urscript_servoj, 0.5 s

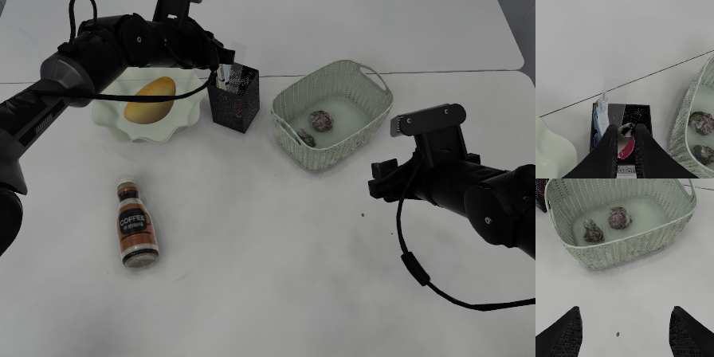R joints 18 81 -44 -3 15 3, 352 -194 178, 66 20 -73, 30 -96 0, 54. L joints -20 121 -105 -18 29 14, 552 78 204, 64 -40 -65, -42 -90 14, 9. Camera 22 -14 695, 51 0 -86, 1 -100 0
servoj([0.3132, 1.4170, -0.7743, -0.0510, 0.2593, 0.0535]) # right
rq_move(116) # right
servoj([-0.3577, 2.1140, -1.8326, -0.3099, 0.5019, 0.2374]) # left
rq_move(232) # left

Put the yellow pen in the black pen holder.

servoj([-0.3523, 2.1169, -1.7536, -0.3900, 0.4136, 0.3098]) # left
rq_move(241) # left
